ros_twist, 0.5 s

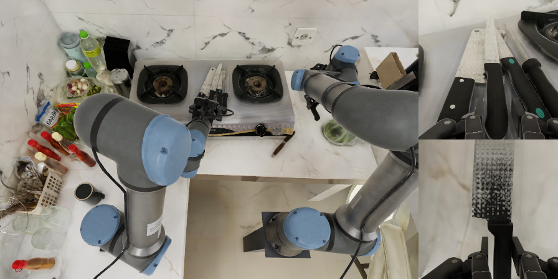R 554 -490 59, 0 0 -100, 25 -97 0, 26. L 488 -10 141, 86 -17 -49, -24 -97 -9, 32. Camera -87 -3 941, 46 -1 -89, 1 -100 2

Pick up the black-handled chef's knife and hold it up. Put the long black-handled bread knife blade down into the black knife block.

right_twist: {linear: {x: 0.000, y: 0.000, z: 0.000}, angular: {x: 0.00, y: 0.00, z: 0.00}}
right_gripper: {position: 0.000}
left_twist: {linear: {x: -0.002, y: 0.004, z: -0.004}, angular: {x: -0.05, y: 0.02, z: 0.05}}
left_gripper: {position: 0.000}
